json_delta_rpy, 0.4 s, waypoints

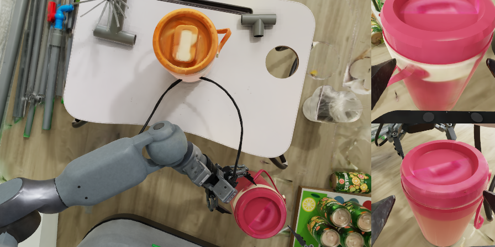R 189 -206 248, 51 71 -48, 81 -59 -1, 101. L 247 -113 213, -30 -81 -50, -94 34 1, 101. Camera 438 77 1114, -6 3 -100, 34 -94 -5

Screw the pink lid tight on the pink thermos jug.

{"right": {"position": {"x": 19.6, "y": -1.1, "z": -6.1}, "rotation": {"roll": -1.1, "pitch": 0.3, "yaw": 9.2}, "grip": 0.92}, "left": {"position": {"x": 2.0, "y": -2.0, "z": 0.2}, "rotation": {"roll": -0.1, "pitch": 0.0, "yaw": -0.1}, "grip": 0.94}}
